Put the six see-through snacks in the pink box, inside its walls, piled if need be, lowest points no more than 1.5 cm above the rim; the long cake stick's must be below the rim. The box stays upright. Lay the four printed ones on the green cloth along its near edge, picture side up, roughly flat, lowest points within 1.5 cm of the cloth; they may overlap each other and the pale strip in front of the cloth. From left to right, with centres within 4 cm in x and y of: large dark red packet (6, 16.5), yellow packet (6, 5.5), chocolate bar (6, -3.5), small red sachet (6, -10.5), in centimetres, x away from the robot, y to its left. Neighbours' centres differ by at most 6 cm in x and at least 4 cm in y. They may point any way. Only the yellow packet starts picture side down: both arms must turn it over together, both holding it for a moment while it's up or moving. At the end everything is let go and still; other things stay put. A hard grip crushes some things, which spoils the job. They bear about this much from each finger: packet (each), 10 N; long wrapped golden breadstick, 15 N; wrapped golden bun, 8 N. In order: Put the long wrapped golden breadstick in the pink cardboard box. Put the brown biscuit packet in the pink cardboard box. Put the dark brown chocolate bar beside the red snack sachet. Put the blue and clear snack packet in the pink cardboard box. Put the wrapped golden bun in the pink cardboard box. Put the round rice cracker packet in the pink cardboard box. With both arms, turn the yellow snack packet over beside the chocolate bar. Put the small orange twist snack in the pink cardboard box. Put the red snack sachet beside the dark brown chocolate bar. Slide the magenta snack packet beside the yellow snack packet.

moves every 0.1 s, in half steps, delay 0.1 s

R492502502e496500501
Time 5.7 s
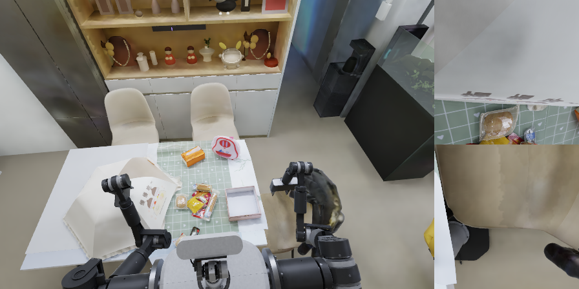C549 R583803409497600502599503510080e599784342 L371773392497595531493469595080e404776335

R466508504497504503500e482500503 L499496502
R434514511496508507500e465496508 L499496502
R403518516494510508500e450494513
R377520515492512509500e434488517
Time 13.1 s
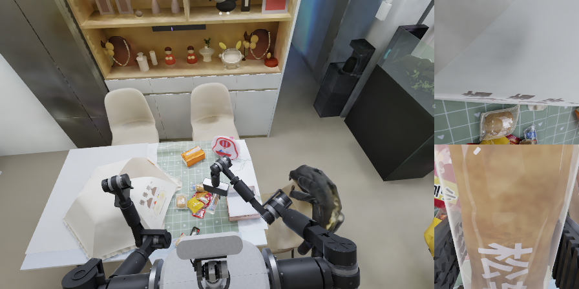C549 R488804405500600500595500470040e556759360 L371773392497595531493469595080e404776335

R536508515504466501500e546504516
R547508518504458501500e560504520
R559510516506450498500e569500522
R563510515505446496500e576498524
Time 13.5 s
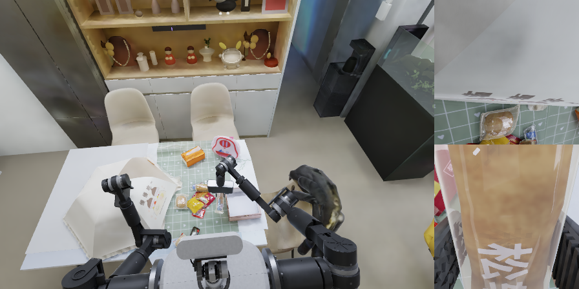C549 R495805407499600502600501498040e565760362 L371773392497595531493469595080e404776335

R570512511503442495500e581494522
R573514508503442495500e585492519
R576514503501442496500e586492517
R574514495499444496500e583490513
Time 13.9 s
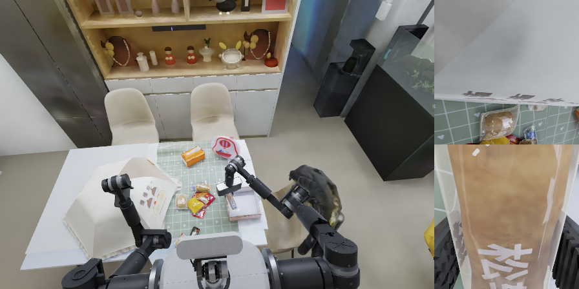C549 R508807408500600503591499541041e581759366 L371773392497595531493469595080e404776335

R569512493499450496500e578488511
R564510492499456496500e569486507
R554508491499462496500e557488504
R541508492497472497500e542490502
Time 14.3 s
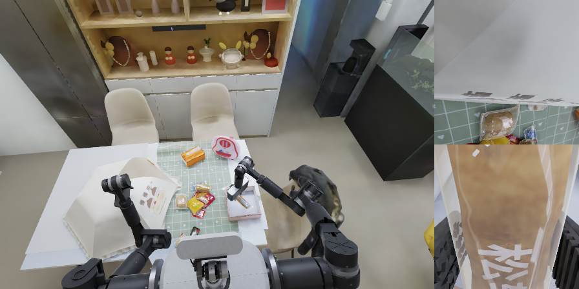C549 R520810406500600501570499571041e595757368 L371773392497595531493469595080e404776335

R526504495498484499500e525494501
R512502499e513498500
hold
hold
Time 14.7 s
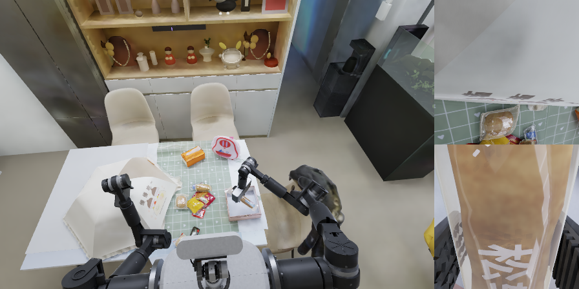C549 R525810405501600500562499578041e600756369 L371773392497595531493469595080e404776335

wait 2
R500512500
R500524500
R502528499
R502528499
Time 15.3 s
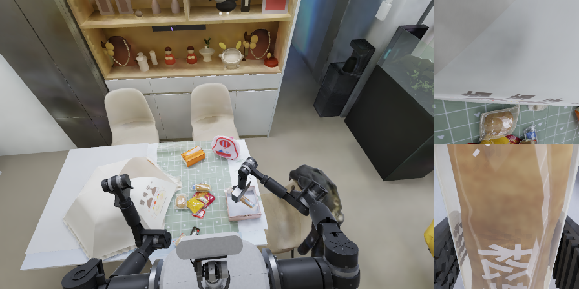C549 R524812406500600502562498579041e600756368 L371773392497595531493469595080e404776335

R499530498
R499530498
R501518498
R501518498
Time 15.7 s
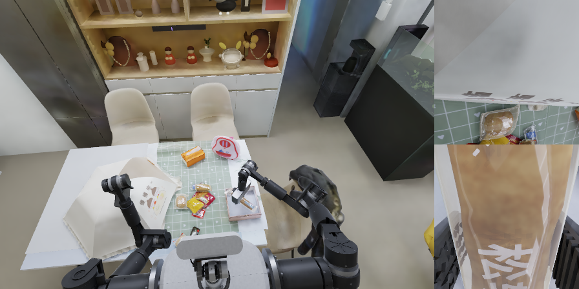C549 R525817406501600501562498579041e600758367 L371773392497595531493469595080e404776335

R500524500
R500530500
R500530500
R501530498
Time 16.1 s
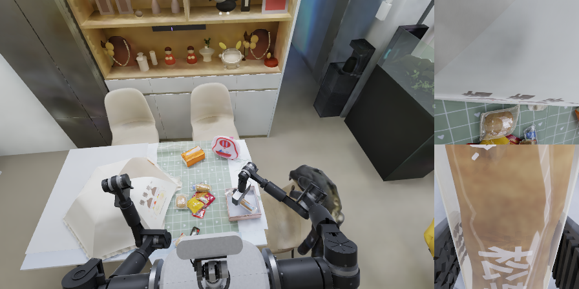C549 R525822406501600502562498578041e600760366 L371773392497595531493469595080e404776335

R501530498
R499518498
R499506498502500499515
R500502500502500499515
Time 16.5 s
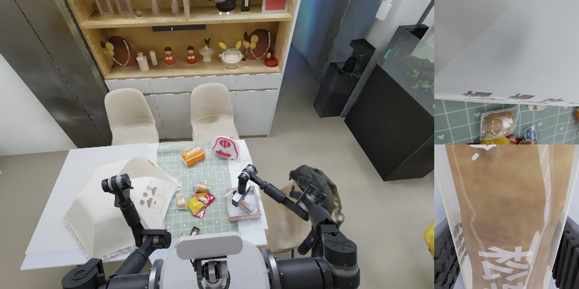C549 R525827406501600502562498578045e600761364 L371773392497595531493469595080e404776335

R500500500500500500506
hold
hold
hold
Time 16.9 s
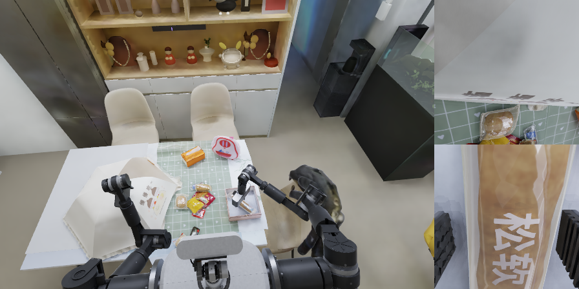C549 R525827406501600502562498579055e600761364 L371773392497595531493469595080e404776335

R499466498
R499430498
R489418505500500500508
R479414514502500501508
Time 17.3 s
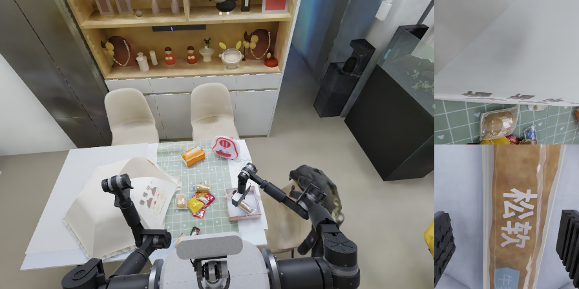C549 R525820404502600500562498579058e599759366 L371773392497595531493469595080e404776335

R462418521
R449424525
R463456517
R485484506
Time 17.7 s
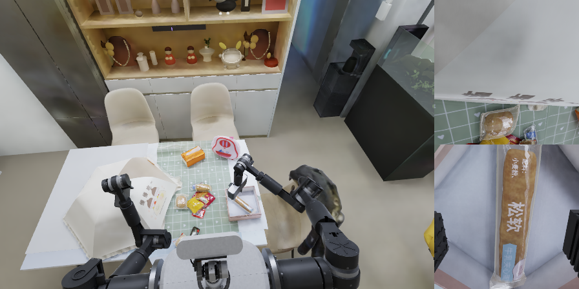C549 R518804409501600502561498579063e593752371 L371773392497595531493469595080e404776335

R499496502
hold
hold
R493500504498498501500e494498502
R477502513499494504500e482496503
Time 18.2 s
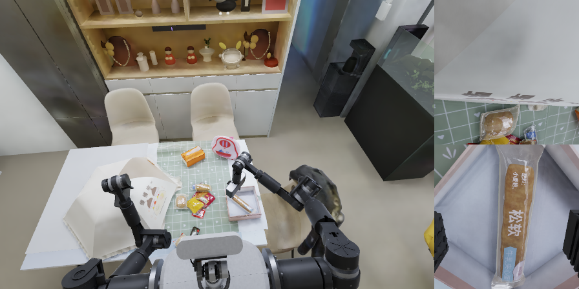C549 R517803410501600502561498579063e591751372 L371773392497595531493469595080e404776335

R455504525501488510500e471496502
R435506535502480514500e457492504
R419506544503476516500e445488504
R408506548503472518500e437484504
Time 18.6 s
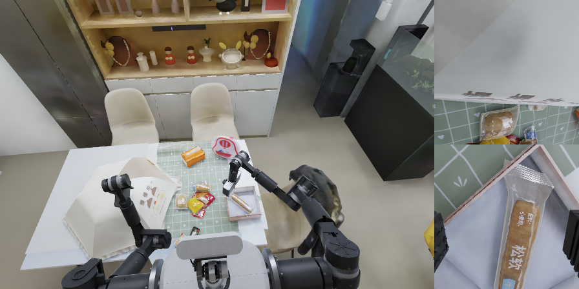C549 R507805415493600502552502586063e585750372 L371773392497595531493469595080e404776335

R399508548506470519500e432482501
R401510545507470519500e429482500
R403510539507470519500e430480495
R408512533509470516500e432478495
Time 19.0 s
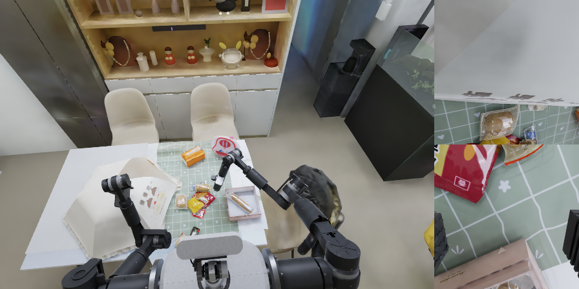C549 R487808426479598504530503595063e572747373 L371773392497595531493469595080e404776335

R416512526510472514500e436478494
R426512517510476512500e443480491
R441512511509480508500e452484493
R456510507507486504500e463486494
